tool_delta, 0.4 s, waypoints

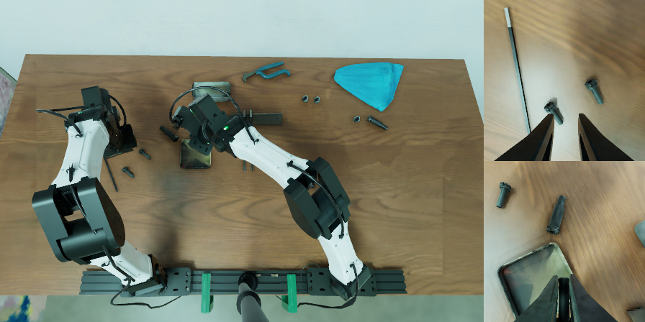R -126 815 372, -51 80 33, 43 -10 90, 8. L -330 811 328, -13 98 17, 93 6 37, 22. Camera 909, 2 94 34, 100 -2 0

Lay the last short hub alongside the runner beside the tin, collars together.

R571475574492512526492 L510429528497488491501
